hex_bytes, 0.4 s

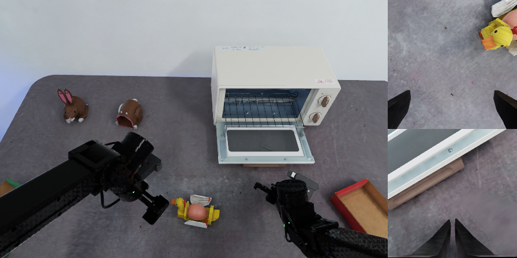R 244 706 340, 8 62 78, 87 34 -36, 5. L -121 635 271, 17 98 13, 77 -5 -63, 87. Camera 739, 1 79 62, 100 -1 0

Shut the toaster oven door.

8518B38717F08E66E3F2386E87E83A78181496500D
